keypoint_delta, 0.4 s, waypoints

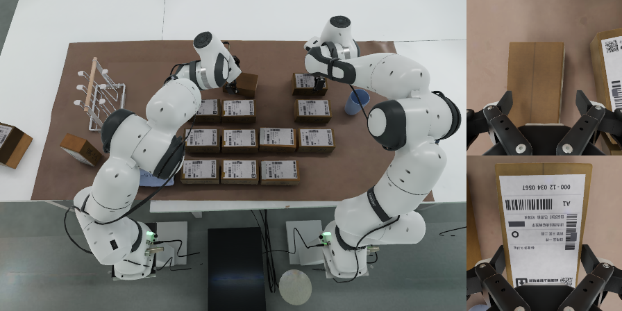R 346 1093 785, -1 100 1, 1 -1 100, 88. L 11 1068 768, 34 93 17, -14 22 -96, 88. Camera 1135, -1 93 37, 100 1 0

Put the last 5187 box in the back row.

R502424494498498497498501497 L507515516502501501500495510
